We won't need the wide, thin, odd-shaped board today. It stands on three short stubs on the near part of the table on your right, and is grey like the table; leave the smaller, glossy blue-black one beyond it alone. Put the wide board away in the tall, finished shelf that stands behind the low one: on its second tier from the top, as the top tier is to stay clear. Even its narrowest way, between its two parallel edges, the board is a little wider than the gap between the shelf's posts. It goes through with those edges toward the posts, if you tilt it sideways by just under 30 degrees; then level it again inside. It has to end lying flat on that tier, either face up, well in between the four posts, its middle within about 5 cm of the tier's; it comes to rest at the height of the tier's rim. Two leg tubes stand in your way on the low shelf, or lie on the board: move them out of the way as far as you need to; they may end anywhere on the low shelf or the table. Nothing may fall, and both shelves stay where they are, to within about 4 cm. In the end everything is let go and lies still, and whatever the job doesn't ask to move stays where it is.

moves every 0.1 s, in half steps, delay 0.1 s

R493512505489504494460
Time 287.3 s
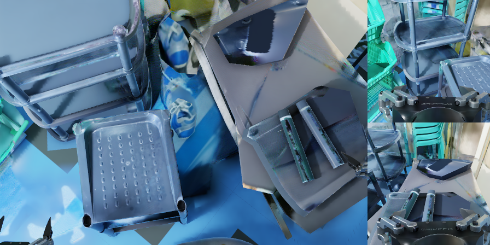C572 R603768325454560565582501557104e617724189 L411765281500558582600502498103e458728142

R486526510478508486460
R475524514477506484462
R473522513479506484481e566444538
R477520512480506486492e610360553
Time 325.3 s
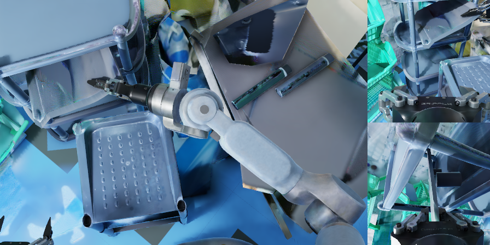C572 R442759358412534534541590515017e580751280 L411765281500558582600502498103e458728142

R485502558502504498490
R484504554505506497490
R485510550507508493490e484480534
R486510546509508494490e486478534
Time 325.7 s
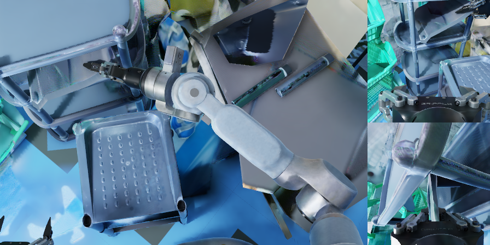C572 R438759370414535538544589516017e575748286 L411765281500558582600502498103e458728142

R489510537504512499490
R490510531499518504490
R489510518494520509490
R492512513489522514490
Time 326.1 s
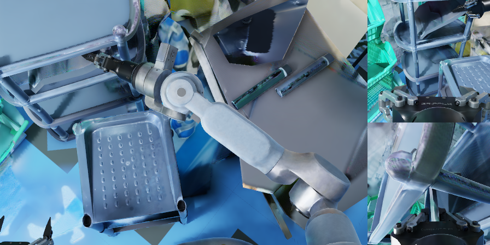C572 R436760377419534547545588514017e571747288 L411765281500558582600502498103e458728142

R494522501492520523490e493520470
R494530489495516530490e501524462
R496548479495514530490
R496550479492516531490
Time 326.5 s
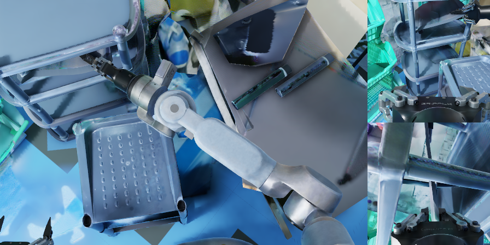C572 R434763377420521557529596505017e568752282 L411765281500558582600502498103e458728142

R497554485496510532490
R501556492499504528490e489510480
R508550501498504514490e501498504
R508542503501500506490
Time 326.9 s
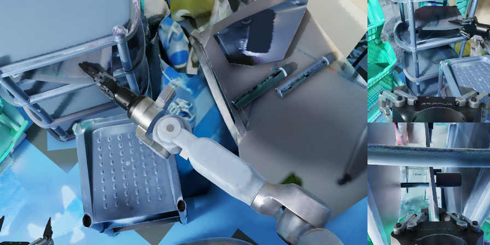C572 R433772374421505561507600502017e565756274 L411765281500558582600502498103e458728142

R503524505506496509490
R505532505505496507490
R505532505501498504490
R503522505501498504490e498490520
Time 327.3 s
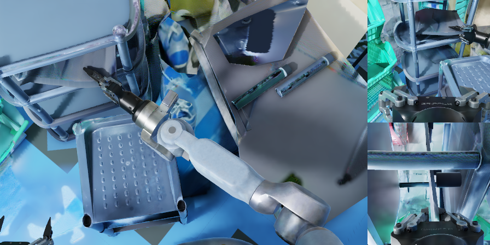C572 R434778374420498560501600505017e564756275 L411765281500558582600502498103e458728142

R499510504e502488523
R501510504
R504510503
R502512500
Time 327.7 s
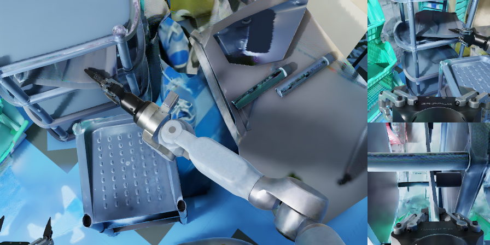C572 R434781374419497559500600505017e563755278 L411765281500558582600502498103e458728142

R500512500
R498510500e501490516
R500504500e503490517
hold
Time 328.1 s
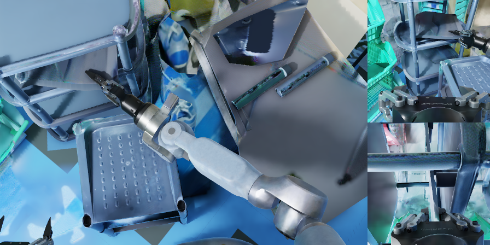C572 R434783374419496559499600505017e563754279 L411765281500558582600502498103e458728142

hold
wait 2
R502500502502500502518
R502500502502500502518
R500502500500500500515
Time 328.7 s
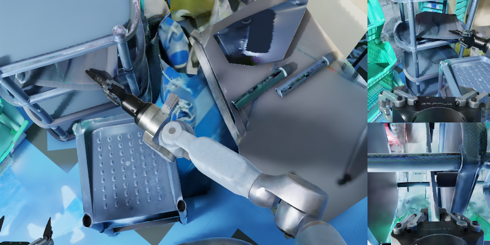C572 R434783374419496559499600506023e563754279 L411765281500558582600502498103e458728142

R498502498500500500505
hold
hold
R500504500
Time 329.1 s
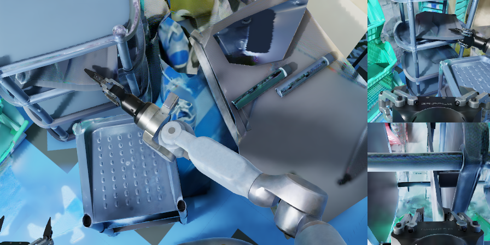C572 R434782374419495559498600506033e563754279 L411765281500558582600502498103e458728142

hold
hold
R526502482
R549504464
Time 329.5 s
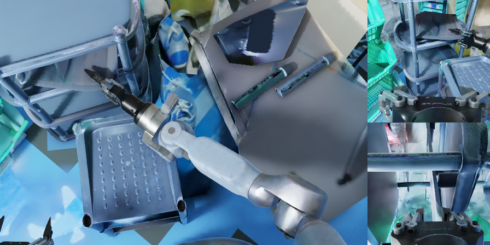C572 R435782374419495559498600506033e564754279 L411765281500558582600502498103e458728142

R537506474
R532500471
R544494461
R538504472
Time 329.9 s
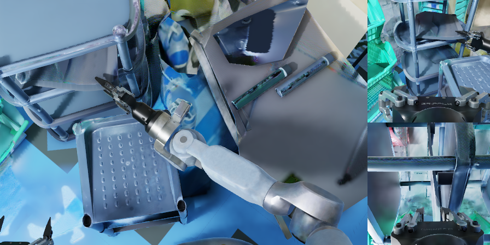C572 R443783368419495559498600506033e573755275 L411765281500558582600502498103e458728142

R536498472
R539486466
R542498471
R529490475
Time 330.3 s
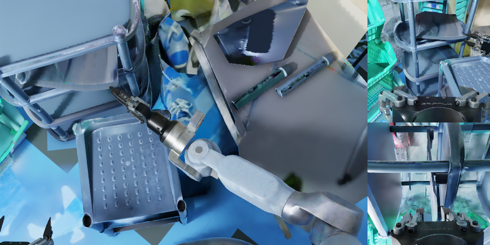C572 R452784362419496559499600506033e583755270 L411765281500558582600502498103e458728142

R524484478
R526488482
R519490485
R515490486
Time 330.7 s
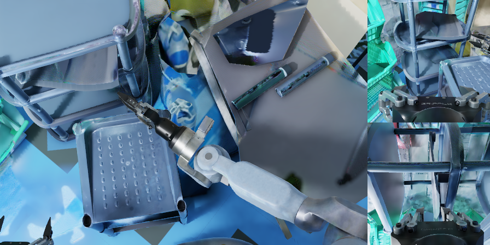C572 R457782358419495559499600506033e590754267 L411765281500558582600502498103e458728142

R514492490
R512494492
R509494494
R509496494
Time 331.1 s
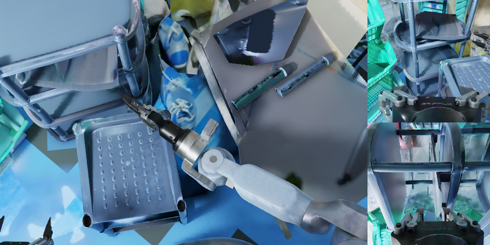C572 R459780356419495559499600506033e593754265 L411765281500558582600502498103e458728142

R511496494
R511496496
R505498497
hold
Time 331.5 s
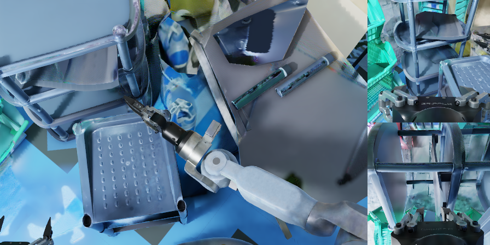C572 R461780355419495559499600506033e595753265 L411765281500558582600502498103e458728142

hold
hold
hold
hold
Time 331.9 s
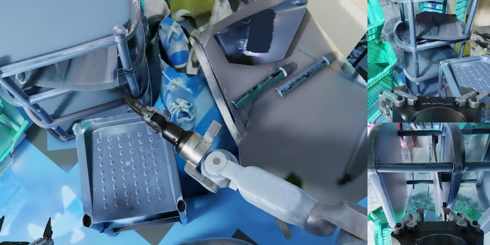C572 R461780354419495559499600506033e595753264 L411765281500558582600502498103e458728142

hold
hold
hold
hold
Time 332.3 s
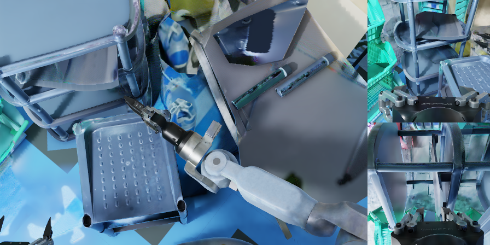C572 R461780354419495559498600506033e595753264 L411765281500558582600502498103e458728142

hold
hold
hold
hold
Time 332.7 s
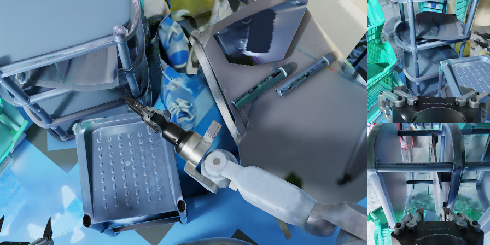C572 R461780354419495559498600506033e595753264 L411765281500558582600502498103e458728142

done
